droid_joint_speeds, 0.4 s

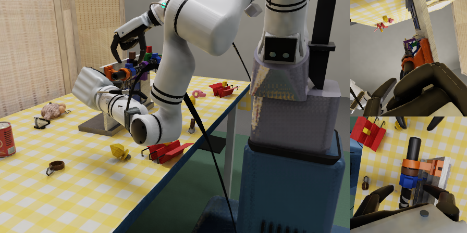R joints 152 -86 -25 -89 65 33 -26, 424 103 226, -6 25 -97, 98 20 -1, 49, tips -7 65 135, -6 134 142, -14 89 85, -32 88 81, -51 93 79. L joints -26 -93 -8 -53 -80 -77 110, 417 212 196, 3 -100 -1, 96 3 29, 38, tips 13 66 135, 15 126 141, 20 86 84, 37 87 77, 55 94 72. Camera -49 878 391, 36 -86 -35, -92 -39 0

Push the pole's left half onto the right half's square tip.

[0.02, 0.08, -0.02, -0.04, 0.03, -0.03, -0.05, 0.45, 0.000, 0.000, 0.000, 0.000, 0.000, 0.000, 0.000, 0.000, 0.000, 0.000, 0.000, 0.000, 0.000, 0.000, 0.000, 0.01, 0.00, 0.02, 0.09, 0.02, -0.04, -0.09, 0.58, 0.000, 0.000, 0.000, 0.000, 0.000, 0.000, 0.000, 0.000, 0.000, 0.000, 0.000, 0.000, 0.000, 0.000, 0.000]
